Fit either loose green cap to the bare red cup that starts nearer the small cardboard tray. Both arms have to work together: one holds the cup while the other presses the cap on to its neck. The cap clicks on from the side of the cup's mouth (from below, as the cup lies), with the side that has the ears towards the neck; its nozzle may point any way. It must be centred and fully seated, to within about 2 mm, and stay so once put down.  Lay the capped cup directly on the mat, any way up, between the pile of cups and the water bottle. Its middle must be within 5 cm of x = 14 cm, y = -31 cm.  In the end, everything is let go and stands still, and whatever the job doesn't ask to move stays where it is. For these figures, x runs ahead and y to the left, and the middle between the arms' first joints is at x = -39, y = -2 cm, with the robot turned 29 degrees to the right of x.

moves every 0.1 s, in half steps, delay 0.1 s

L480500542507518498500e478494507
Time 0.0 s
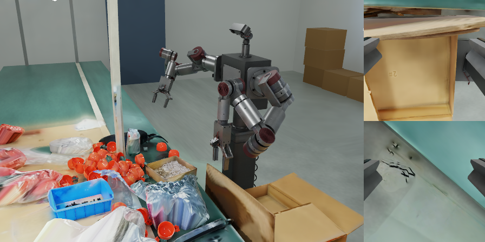C520 R459674806469594488416479550083e480633864 L543674586498600499463500593083e579627563

L444494629522556498500e431474526
L429482687530578498500e400454540
L448476651523560500500e418454536
L476482564510526502500e463476518
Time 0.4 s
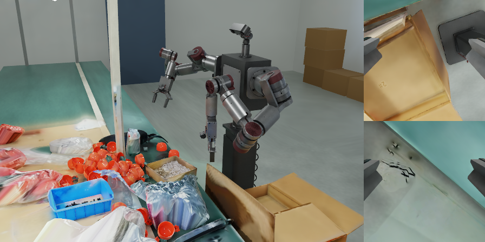C520 R459674806469594488416479550083e480633864 L532673617504599516506484598083e569623567

L494492511
L500496500
hold
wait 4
L499500508500502500500e497498503
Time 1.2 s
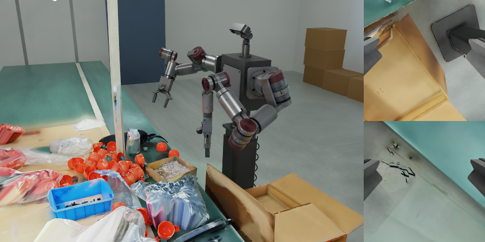C520 R459674806469594488416479550083e480633864 L531672618504599517509483598083e564621569

L493504530504510501500e488494508
L487508557508522501500e477490515
L482512583511534500500e465482525
L479516603513540500500e455476535
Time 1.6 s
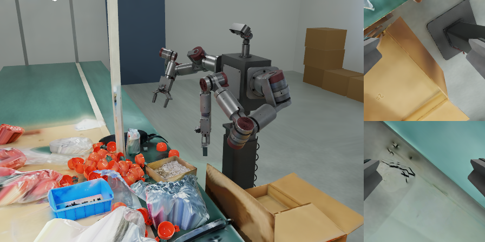C520 R459674806469594488416479550083e480633864 L529674629507598521525478594083e560618572

L478520618516544502500e451472541
L477526626518548504500e448466547
L474528627515546506500e446460555
L470534621514544509500e447456563
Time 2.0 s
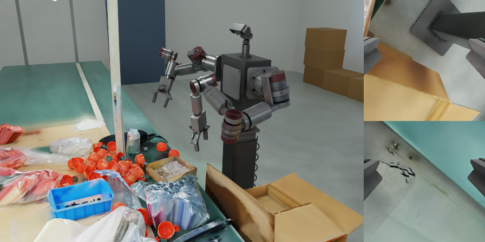C520 R459674806469594488416479550083e480633864 L524679655513595529556469576083e550612582

L462540609512542513500e452454566
L453542598508540518500e456452567
L442544583506536524500e462452569
L431544564504534525500e469454567
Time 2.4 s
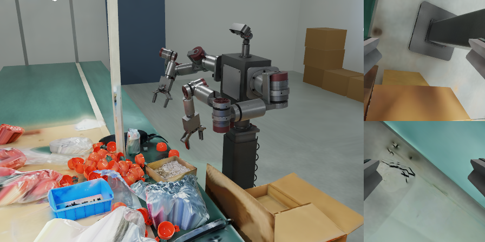C520 R459674806469594488416479550083e480633864 L515689676511594532581473552083e541602595

L423542546500530528500e474456565
L422534533498524529500e480460559
L422526520497520526500e485466552
L431516513495518524500e490474543
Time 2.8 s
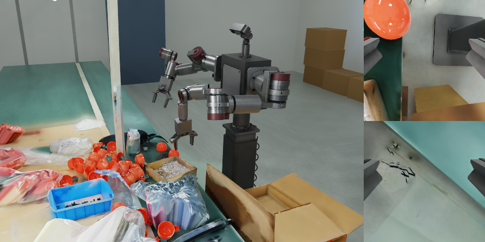C520 R459674806469594488416479550083e480633864 L499697684498595531594491534083e537595606

L446510508496514518500e495480532
L469504503498508510500e497488520
L489500502e500494504
L496500500
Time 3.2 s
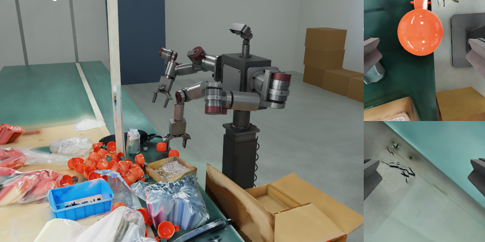C520 R459674806469594488416479550083e480632864 L491698684492595530596499528083e536591612

hold
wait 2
R496498492e499502497
R487494472494498500500e495508485
R472484443485496499500e495516475
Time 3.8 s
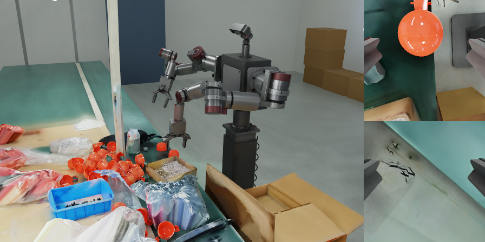C520 R458674804469594486415480549083e479633861 L491698685492595530596499528083e536591612

R462480420479494499500e490522458
R450472398475492499500e487528444
R444470386472492496500e484528428
R440470375472490496500e483526415
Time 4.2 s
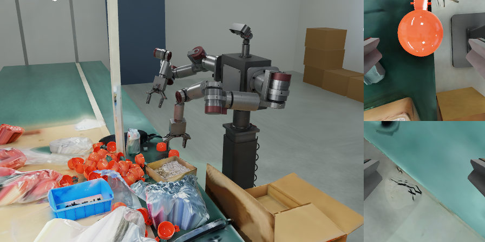C520 R448669785472591469412489547083e477638850 L491698685492595530596499528083e536591612

R439474371474490495500e482522404
R444480368479488494500e486518394
R451490367482484496500e490512388
R462502366487482495500e497508386
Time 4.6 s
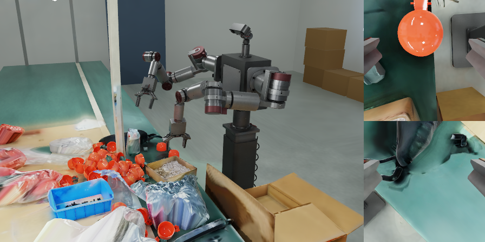C520 R435666758479586453408499539083e474641830 L491698685492595530596499528083e536591612

R478518368492480493500e504500384
R496530373498476495500e510494386
R513540379504472495500e517488391
R531544388508470496500e520484399
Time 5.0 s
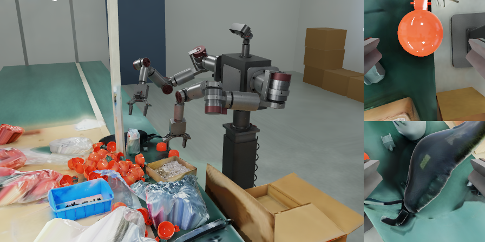C520 R432673733491586449402502521083e476641808 L491698685492595530596499528083e536591612

R545546397509470499500e525484409
R550544412511470500500e527482421
R552542430511472500500e525482432
R548534445510476502500e524486447
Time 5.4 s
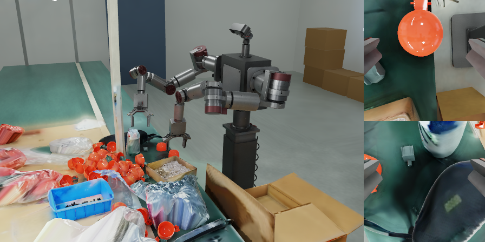C520 R441682715502589455400502499083e480638791 L491698685492595530596499528083e536591612

R538524461508482501500e518488462
R524514477504488501500e510492478
R510504491e505500493
hold
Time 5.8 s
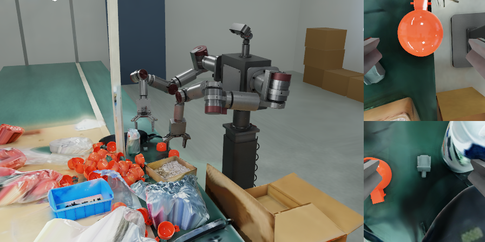C520 R446686710505591459400501490083e483636785 L491698685492595530596499528083e536591612

hold
hold
hold
R500512500500500500460 L499506502500500500495
R501524498500502500460 L497512503500500500495
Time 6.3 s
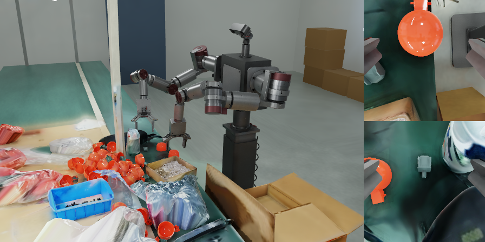C520 R446686709504591458400500490072e483636785 L491699685492595530596500528082e536592612

R501528498500502500465 L496514505
R500500500500500500483 L500500500
R500500500 L500500500
R494502498
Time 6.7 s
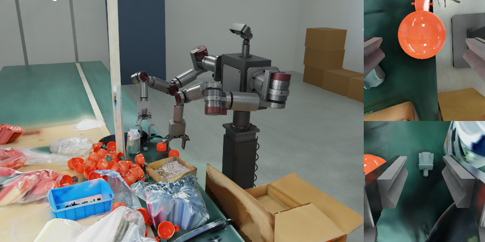C520 R446688709504591459400501491037e484637785 L490700685492595530596500528079e535593613

hold
hold
hold
R501512498499504502500 L499506502
R503524499499508502500 L499512504
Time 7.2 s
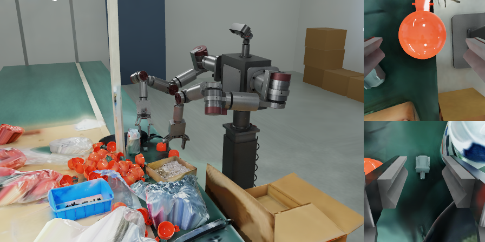C520 R446689709503591458400500492037e484637785 L490700685492595530596500528079e535593613

R504520501 L499508504
R504520501501504498500 L499510504
R503524499500506500500 L498512506
R503524499500506500500 L499512504
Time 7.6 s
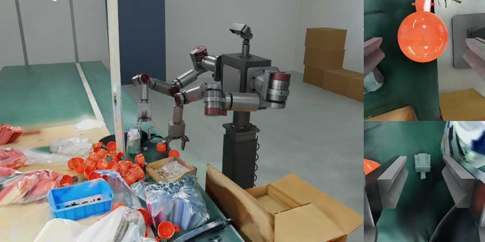C520 R446693709502591458400500497037e486641786 L490703686492595530596499528079e535595615

R503526499500506500500 L499512504
R503528499500506500500 L499514504
R504518500 L499508504
R503518499501504498500 L500508504
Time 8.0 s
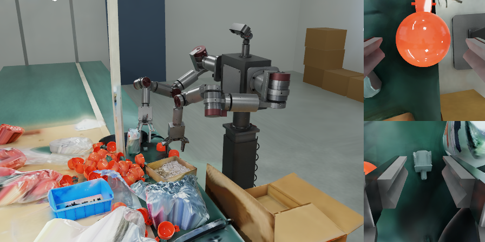C520 R447698709500591458400500500037e489644787 L489705687492595530596499528079e535596616

R501524496e517510494 L499514504
R503520499500504500500e517510494 L499512502
R505520498 L501510503
R503524497 L500512504
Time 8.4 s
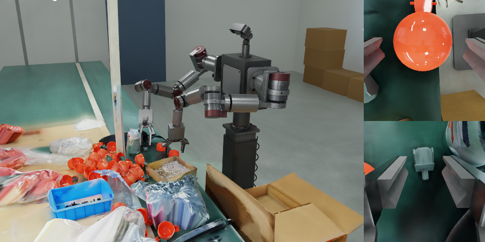C520 R447702708499591458400500503037e491646786 L489707688492595530596499528079e535598617

R501524496500502500500 L500512504
R501524496 L499512504
R501516498 L499508504
R501510498 L501506503
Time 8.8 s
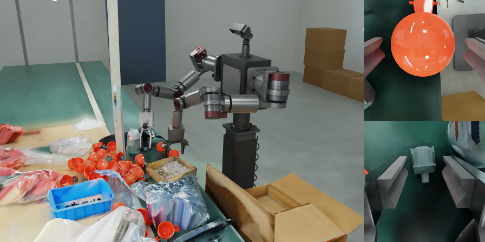C520 R447706707498591458400500504037e492647787 L489709689492595530596499528079e535599618

R501504498500502500470 L500502500500502500464
R502502501500502500470 L500500500500502500464
R502502501500500500483 L500500500500500500475
R500500500500500500488 L500500500500498500485
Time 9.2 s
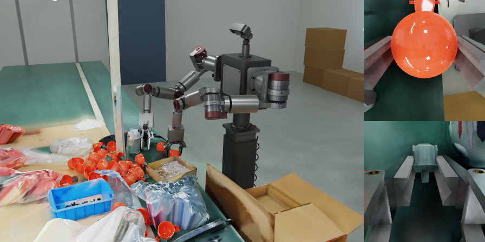C520 R447707707498591458400500505021e493647787 L489710689492595530596500527057e535600618

R500500500500500500488 L500500500500500500485
R500500500500500500488 L500500500500500500485
R502490501 L500492500
R504478500500498500490 L500484500
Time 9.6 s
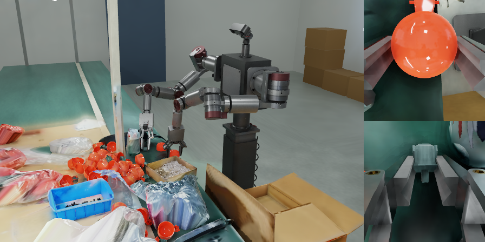C520 R447707707498591458400500505021e493647786 L489709689492595530596500527057e535599618

R507476498500494500490 L498480499
R511476498500490500490 L498478499
R514480497500488500490 L497478501
R517482495500488500490 L496480500502498501490
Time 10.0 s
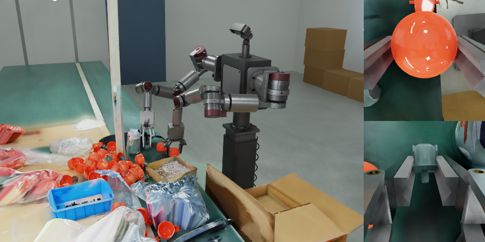C520 R450703707501591458400500498021e492646786 L489705689492595530596500527057e535597617

R520484497500488500490 L494480500504498501490
R520486497500486500490 L494480500505496504490
R521490495500484500490 L494480500507494505490
R523490496500484500490 L488480498508496503490
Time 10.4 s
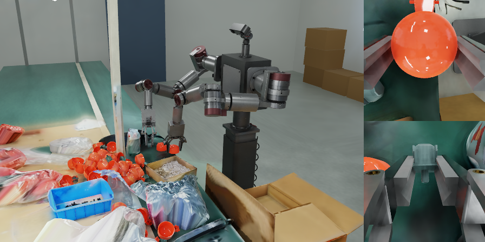C520 R454700707505591459401500488021e491644785 L488701689490594533596500530057e535595614

R523490496500484500490e507496488 L485482499509494503490
R524492494500484500490e509494486 L489486502511492504490
R525494495500486500490 L487486501511492504490
R524494494498486499490 L485488501513490505490
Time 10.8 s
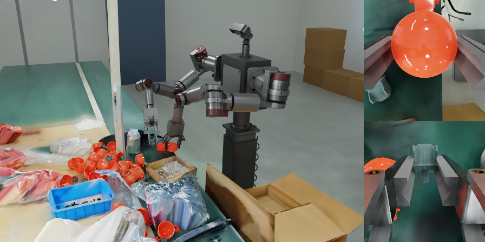C520 R459699706510591460403500476021e492643783 L485698689485591539594500534057e536594609

R512496496500490500490 L492494499508494503490
R512496496500492500490 L490494498507494505490
R517494495500490500490 L487492500511492506490
R514496497500490500490 L489492500509494503490
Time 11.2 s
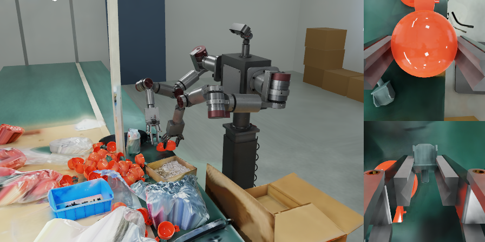C520 R463698705514591461405500468021e492642782 L483696690480587545592501539057e537594604

R512496496500490500490 L489494500508494503490
R512496496500492500490 L491496501509494503490
R512496496500492500490 L490496498509494503490
R511498498500492500490 L492496499508494503490
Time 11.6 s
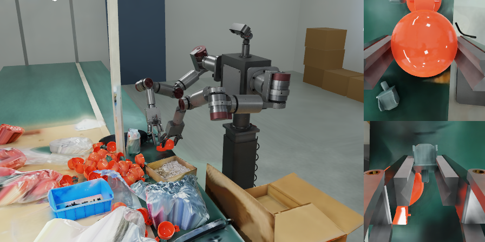C520 R465697704516591462408501462021e492642781 L480694690475583550590501543057e538595600

R510498497 L494498500506496502490
R510498497500496500490 L494498500506496502490
R508498496500494500490 L494498500506496502490
R508498496500494500490 L494498500506496502490
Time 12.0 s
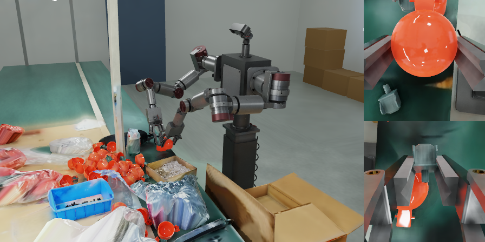C520 R467697704518591462409501458021e492641780 L479694691472580553589501546057e539595598

R508498496 L494498500506496502490
R505498498500496500490 L496500499504498501490
R504498500 L498500499502498501490
R503496497e509500493
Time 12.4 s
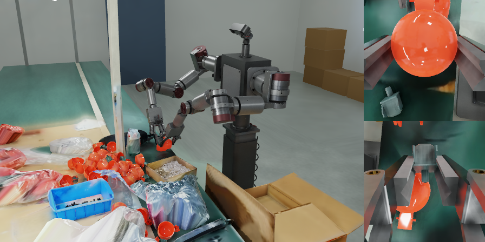C520 R469697704519591463410501456021e492641780 L478694691470578554588500548057e540596597

R503498497499498502490
R506498496
R503498497500498500490
R503498497
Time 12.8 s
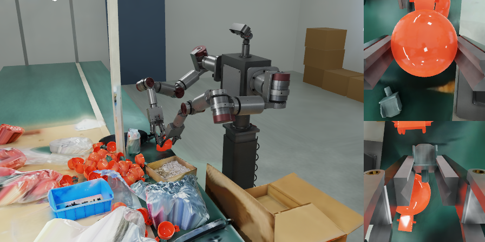C520 R470696703519591463411500455021e493640779 L478694691470578554588500548057e540596597

R503498497500498500490
R503498497
R503496499500498500490
R503496497
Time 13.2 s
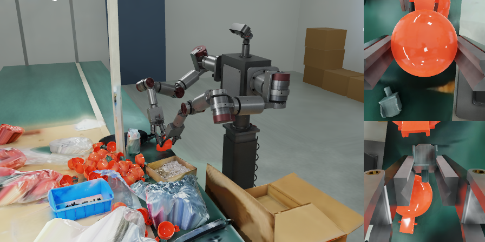C520 R470696702520591463411500454021e493640778 L478694691470578554588500548057e540596597

R503498497498498499490
R503498499
hold
hold
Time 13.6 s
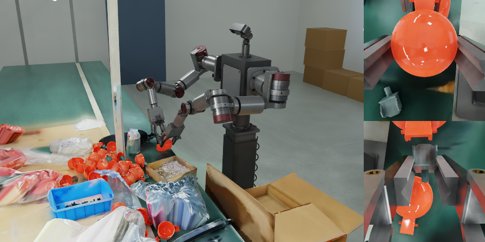C520 R471695702520591463412500453021e493640778 L478694691470578554588500548057e540596597

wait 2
R504498500
R506496500
R506492500
R506492500
R503496499
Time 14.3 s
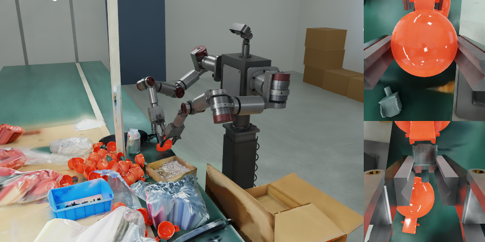C520 R472694702520591463412500452021e493640778 L478694691470578554588500548057e540596597

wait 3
R500496500
R501494498
R503494497
R503492497
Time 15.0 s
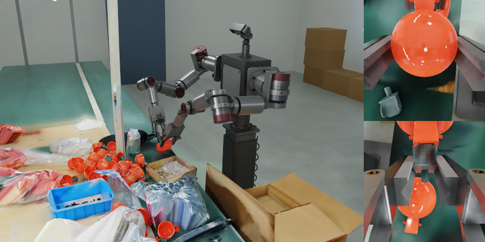C520 R473694702520591463412501452021e494640777 L478694691470578554588500548057e540596597

R501490496
R501488496
R501488496
R501490496
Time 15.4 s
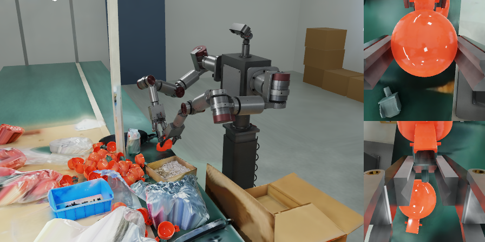C520 R473692701520591464412501453021e493639777 L478693691470578555588500548057e540596597

R501490496
R504490495
R501494496
R501496498
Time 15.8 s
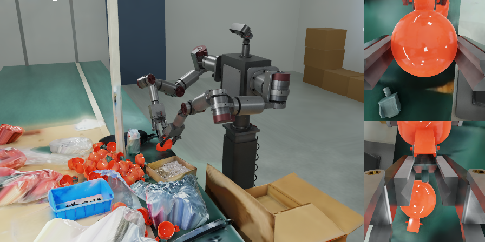C520 R473690701520591464412501453021e493638776 L478693691470578555588500548058e540596597

hold
hold
L500502500500500500519
L500500500500500500519
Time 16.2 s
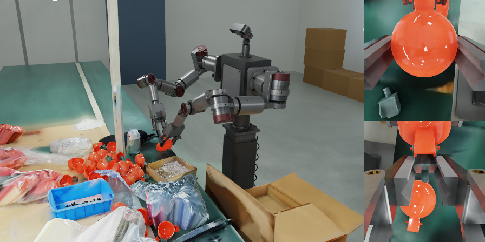C520 R473690701520591464412501452021e493638776 L478693691470578555588500547060e540596597

L500500500500500500515
hold
hold
hold
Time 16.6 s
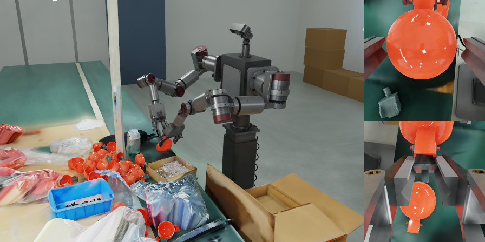C520 R473690701520591464412501452021e493638776 L478693691470578555588500547075e540596596

hold
L501496496
L505490493
L507482488
L506478485
L502484490
